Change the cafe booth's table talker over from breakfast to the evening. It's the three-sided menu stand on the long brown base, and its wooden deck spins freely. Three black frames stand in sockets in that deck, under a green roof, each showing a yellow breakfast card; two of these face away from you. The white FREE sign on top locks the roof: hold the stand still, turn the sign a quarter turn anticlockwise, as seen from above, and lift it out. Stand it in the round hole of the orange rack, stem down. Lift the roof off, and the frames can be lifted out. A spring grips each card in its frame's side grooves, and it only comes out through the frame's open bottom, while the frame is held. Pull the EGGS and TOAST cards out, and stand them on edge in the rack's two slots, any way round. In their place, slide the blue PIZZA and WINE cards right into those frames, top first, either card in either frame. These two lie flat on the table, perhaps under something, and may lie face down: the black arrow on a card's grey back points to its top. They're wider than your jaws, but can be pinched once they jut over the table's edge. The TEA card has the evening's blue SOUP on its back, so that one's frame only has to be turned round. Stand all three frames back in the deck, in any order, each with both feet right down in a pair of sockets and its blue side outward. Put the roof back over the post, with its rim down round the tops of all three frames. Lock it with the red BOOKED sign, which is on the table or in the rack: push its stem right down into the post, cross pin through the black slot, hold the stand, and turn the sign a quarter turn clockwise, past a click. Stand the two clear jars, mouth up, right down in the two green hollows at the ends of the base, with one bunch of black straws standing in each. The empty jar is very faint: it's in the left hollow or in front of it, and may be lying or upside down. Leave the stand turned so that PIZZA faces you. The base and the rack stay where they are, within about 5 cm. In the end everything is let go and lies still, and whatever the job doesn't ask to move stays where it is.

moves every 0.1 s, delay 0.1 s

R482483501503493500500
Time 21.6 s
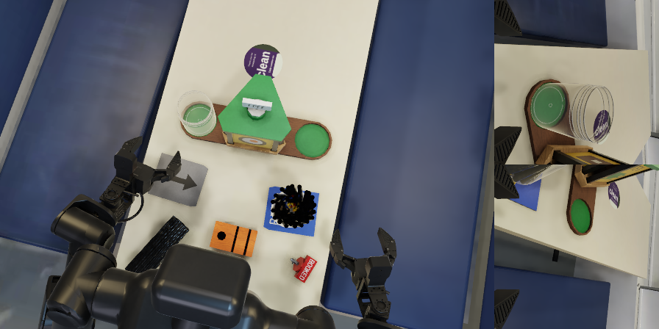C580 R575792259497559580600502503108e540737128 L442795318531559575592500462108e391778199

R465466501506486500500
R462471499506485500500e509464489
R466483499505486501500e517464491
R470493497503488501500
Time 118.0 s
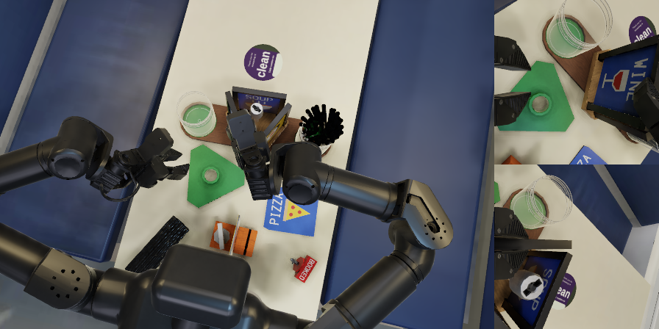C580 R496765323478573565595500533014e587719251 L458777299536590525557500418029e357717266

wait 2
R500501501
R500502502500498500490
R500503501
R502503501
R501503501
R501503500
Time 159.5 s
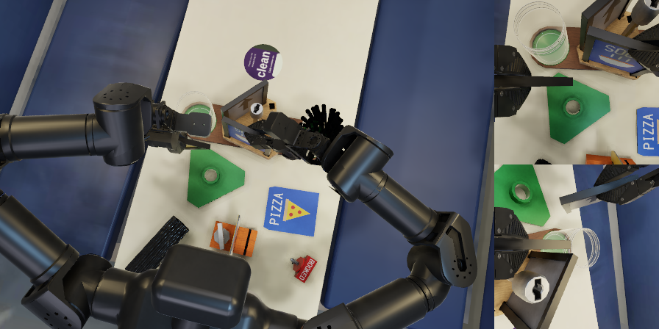C580 R503769317438572531544500590014e598724236 L460763310508599507485508401014e384678281

R501502499
R501502499
R501502499
R501502499
R501502499
R501502499
R501502499
R500502499
hold
R497502501500508500490 L498496496498494497490
R494502503500515500490 L497493492496488494490
R493502503500517499490 L495491495494486492490
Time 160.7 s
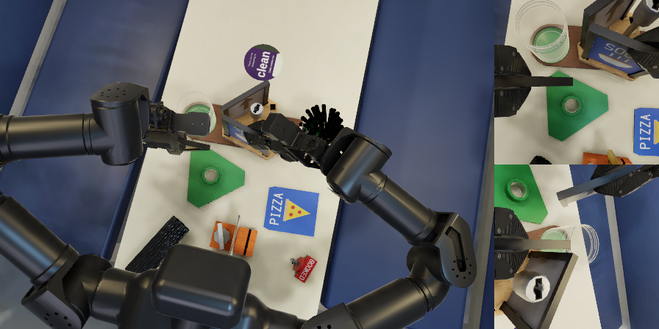C580 R502769318441571538554500584014e598725236 L459762308511599505493505400014e381679280

R493502503500518499490 L494491497493488491490
R493502503499518499490 L491492504491492490490e476510486
R494502504499517500490 L488493508489497488490e475513485
R494502505500517500490 L485495514489500488490
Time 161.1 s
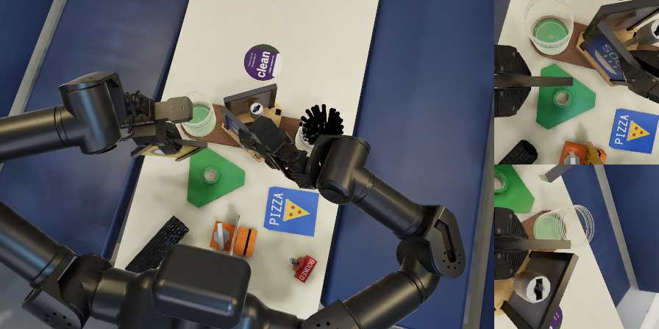C580 R499769319452572550572500569014e594729240 L457759308523597496504495400014e374683277

R494502505500518500490e484518512 L484496515489503488490
R494502506500518500490e482519513 L485497516489505488490
R494502506499518500490 L485499517489506488490
R494502505499516499490 L485499518490506488490
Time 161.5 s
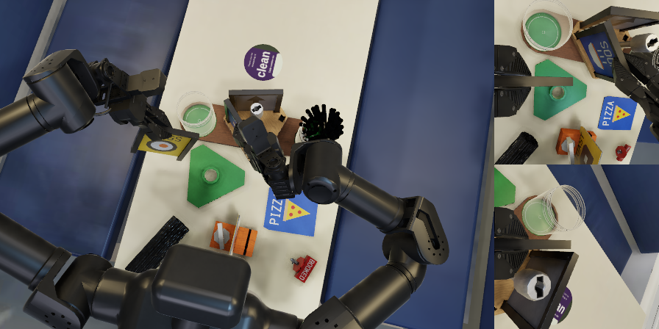C580 R498769322467572561588500548014e589735244 L452756315539590479494480402014e367690274

R495502504500513500490 L484498518490506487490
R496502504500511500490 L486496515491506487490
R496502503499510500490 L487495514492505487490
R497502502499505500490 L492497508495502492490
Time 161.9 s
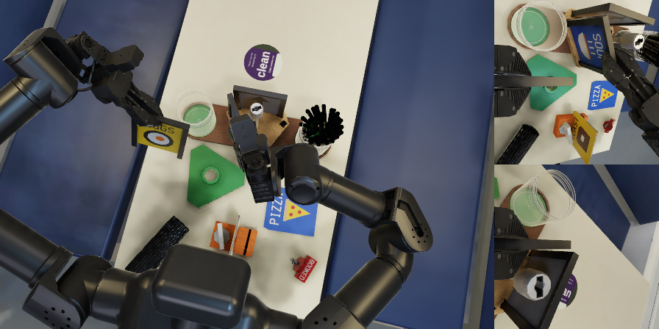C580 R496769324479571567595500530014e583739248 L446754321551578463479470407014e367696276

R498502501499505500490 L494495505496501492490
R498502502500507500490 L496489501496503489490
R498502502500506500490 L494492503497502490490
R498502500e500491504 L496493501498501492490
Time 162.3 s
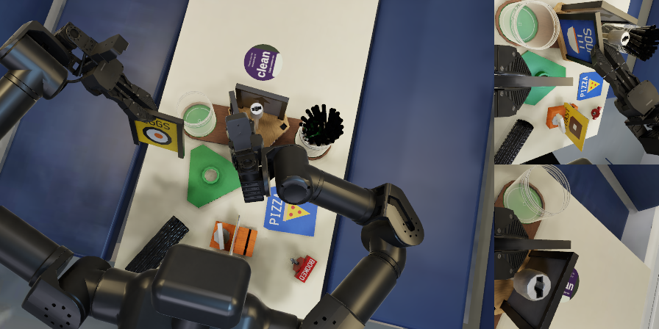C580 R496769325485571568598500522014e580740251 L444751323559568457472468410014e367699277

R499502500e504487504 L498492499498500493490
R501502499 L499493498498500494490
R501502499 L499493498499501494490
R501502499 L499493498499501494490
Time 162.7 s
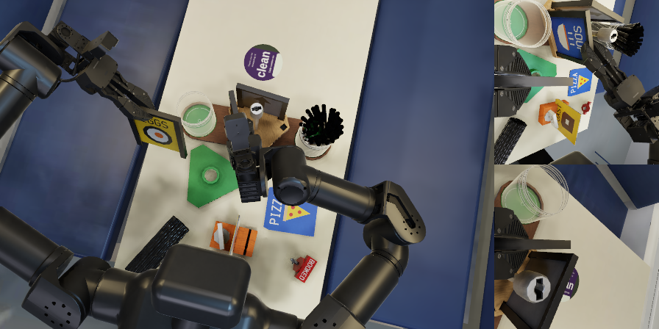C580 R495769325486571569598500520014e580738252 L443748323565562455468468411014e366701276

R501502499 L499493498499500494490
R501502499e504489502 L499495498499500496490
Re504489502 L499498499
R501502499
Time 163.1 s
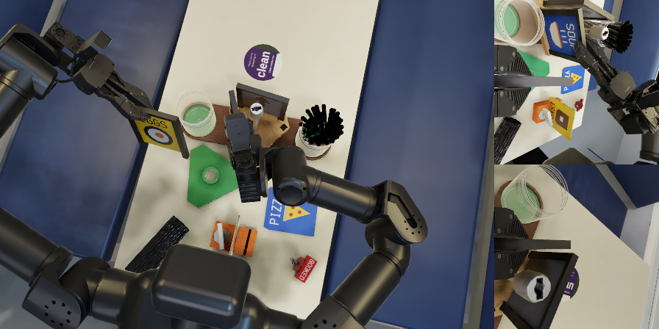C580 R495769325486571569598500520014e581736252 L443747323568557455466470411014e365703276

hold
R501502500 L500498499
R501502500 L500498499
R501502499
R501502499
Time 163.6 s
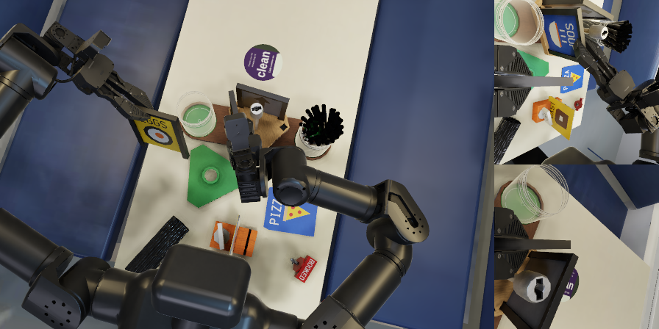C580 R495769325486571569598500520014e581735252 L443746322568557454466469411014e365703275

R501502500
R501502500
R501502499499500499521 L500490495499499493490
R501502499499500499521 L501481490499498486490
R502486495499500500518 L501481487500498485490
R503470490500500500508 L503483487500498487490
R503464492 L503487490500498490490
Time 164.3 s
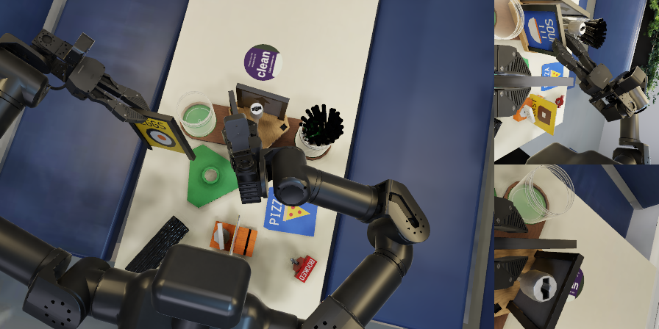C580 R496768323486573567598500521033e582734252 L443739319579543456463475410014e360706271

R503469490503496505500e520478490 L504486490500497488490
R506471487504492510500e533480475 L506482489500496485490
R512479487505490512500 L506483489500496485490
R510487487505489514500 L507484491500497485490
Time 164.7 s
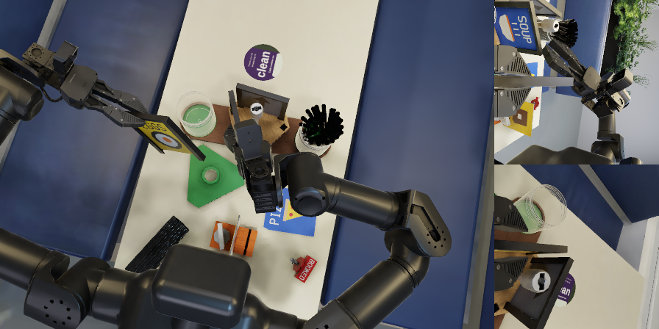C580 R497757317473569567595508529034e590727245 L445732315588527460464482409014e356710264

R513492487505489513500 L507486493499497485490
R515491487505489513500 L507488495498497486490
R519489487505488513500 L507491497498497486490
R523488487505488512500 L508491498499496486490
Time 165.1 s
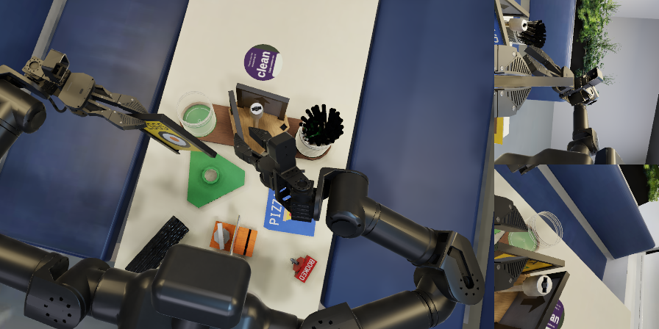C580 R500752310444554563582526551034e604724221 L448724313593504465465490407014e354714261

R529486489504488510500 L508494500498496487490
R532484489504488510500 L508494500498497487490
R527487497504494506500 L506498500498499492490
R526488496504494506500 L507498500498499492490
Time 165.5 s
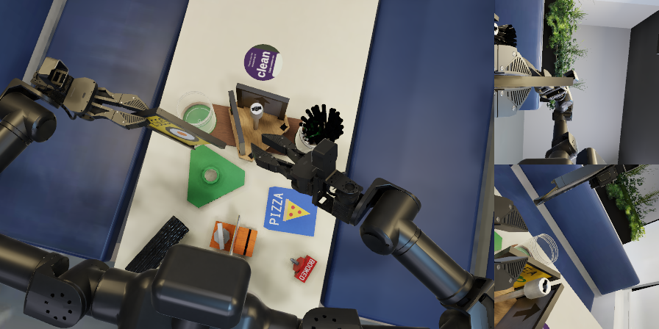C580 R509747305428543555569533565034e609716203 L450721313594488469468494405014e354716261

R525481491505489510500 L508494502498497489490
R524489498503495506500 L507499500498498493490
R515492498504495508500 L508498500498498492490
R509486492506491514500 L509493502498497488490
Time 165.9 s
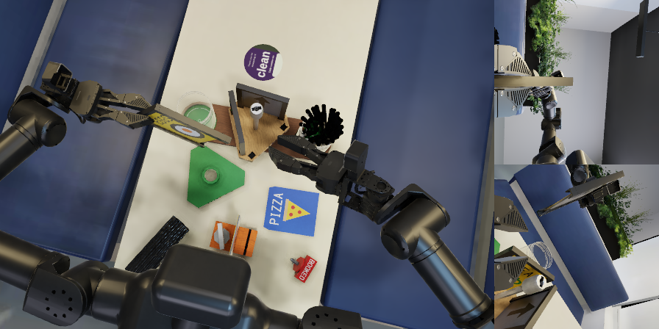C580 R517741301416528546554536576034e609711194 L452717315593473474472497404014e355717263

R511490494505492516500 L513496499498498487490
R506492495504493516500 L515496497498498488490
R501493494505493517500 L518497493497498490490
R498493494505493517500 L519497490498498491490
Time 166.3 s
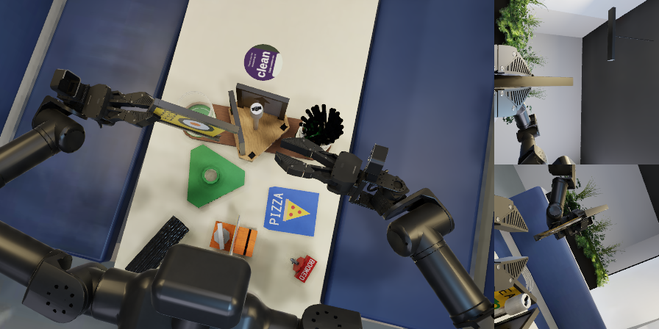C580 R519736298407504537535540585034e609713194 L457714314588457478476500403014e358719268

R497495494506494517500 L519498487498499493490
R496493495508495517500 L519499486498500496490
R495494494509496517500 L518501485
R496494493511498516500 L517501485499501499490
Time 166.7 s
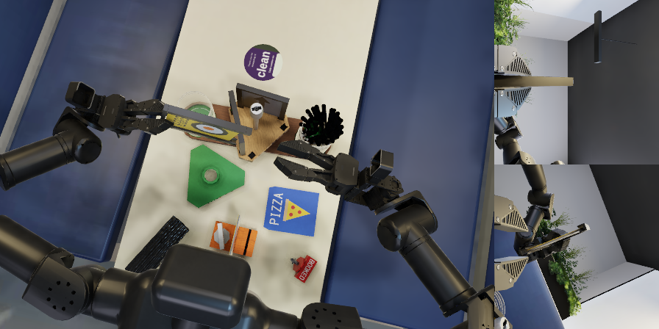C580 R518732295407477528519535592034e609721198 L464713310585451480478501403014e360720270

R496495493513500514500 L516501485
R496495493514502512500e491535508 L517501485
R497496495514504510500e490534505 L515501486
R499496497512505508500 L513501487
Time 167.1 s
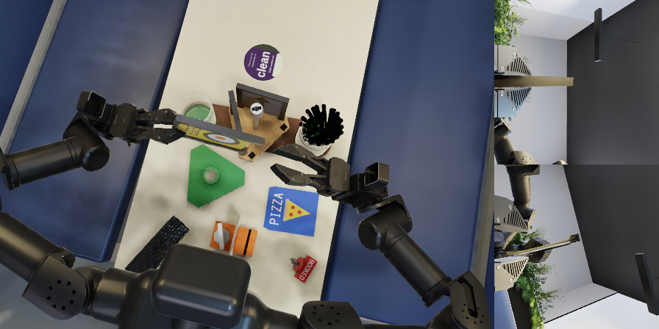C580 R517730292413457523516519597034e606732202 L470713304584450480477500403014e361721272

R499497497510504506500 L510501490
R500497499506502504500 L506501493
R500498499505502503500 L506501494
R500496499506502503500 L506501494
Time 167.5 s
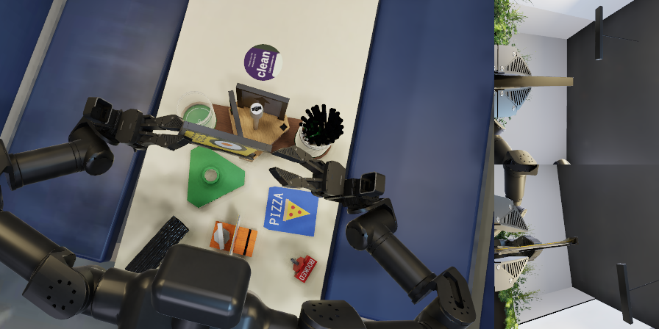C580 R516729291416450521519511598034e604739204 L472713302584450480477500403014e362721273

R499497499505502503500 L506501493
R499497499505502503500 L506501494
R500498499505503503500 L506501494
R500498500505502503500 L506500494
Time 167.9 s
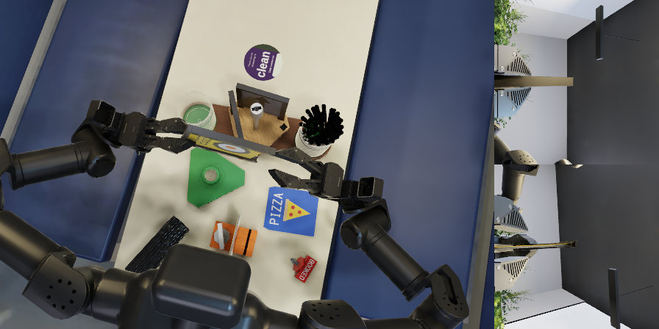C580 R516729290418446520521504598034e602742205 L474713300584450480477500403014e362721273

R500498500504502502500 L505500495
R500498500502501501500 L503501497
R500498502 L501501498
R500498502 L501501498
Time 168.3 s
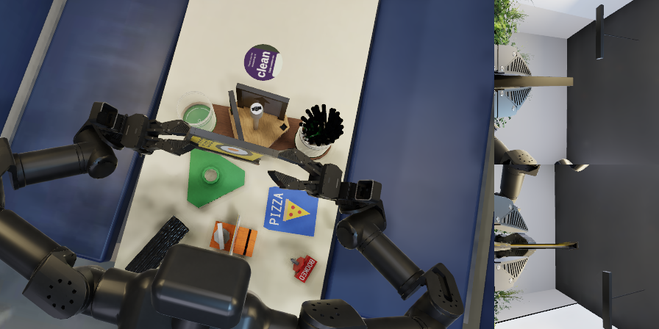C580 R516729289420444519522501597034e601745205 L475713299584450480477500403014e363721274

R501498502 L501501498
R501498502 L501501498
R501498502 L501501498
R501498502 L501501498
R501497502
R501498501
R500498500
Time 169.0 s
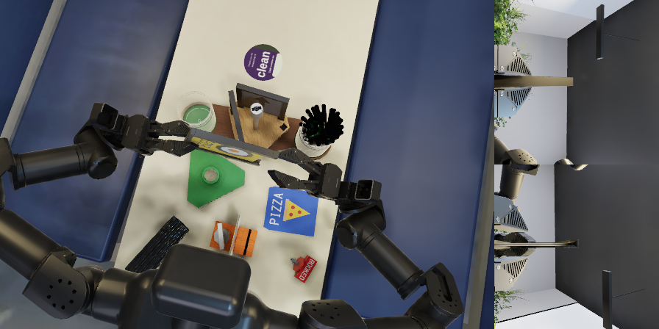C580 R516728289420443519523501597034e601745205 L475714299584450480477500403014e363721274

R500498501
R500498501
R500498500
R501498500
R501498501
R500498501
hold
hold
R501498500
R501498500
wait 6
R492494502
R484488503501500501500
R479485502
R479485503501500501500
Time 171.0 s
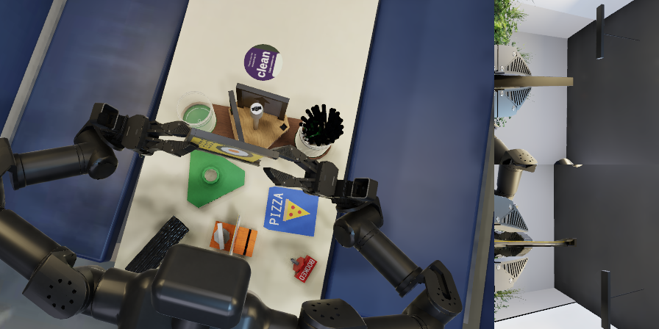C580 R511725291420443519523500597034e600746207 L475714299584450480477500403014e363721274

R479485502
R479484502
R487490501501500500466
R495496499501500500466
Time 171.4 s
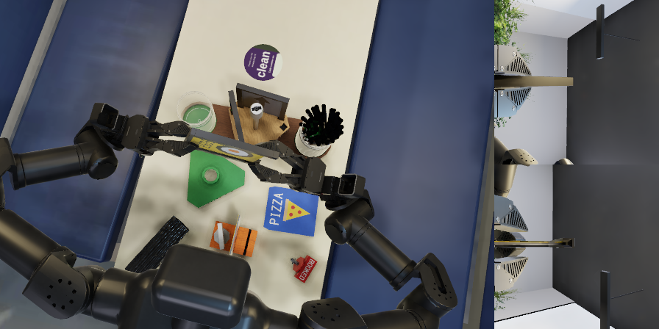C580 R505720292421442519524500597030e599747210 L475714299584450480477500403014e363721274

R499500500500500500476
R499501500500500500494
hold
hold
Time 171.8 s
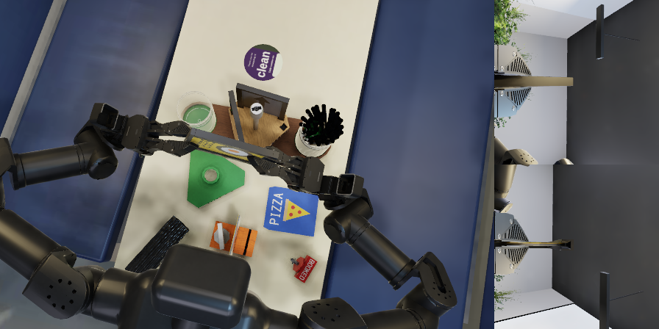C580 R504719292421442519524499597004e599747210 L475713299584450480477500403014e363721273

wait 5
R501501500 L498500501
R503501499 L497499501
R506502498 L492498502
R510503498 L488496503
R514503498 L484494505
R517504497 L481493506
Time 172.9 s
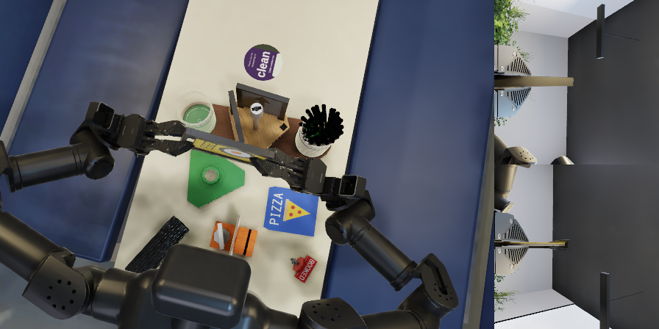C580 R506720291421442519523499597004e599747209 L472713299584450480476499403014e361721271

R519504497 L478492507
R520505497 L477491507
R520505496 L476491507
R520505496 L477492507
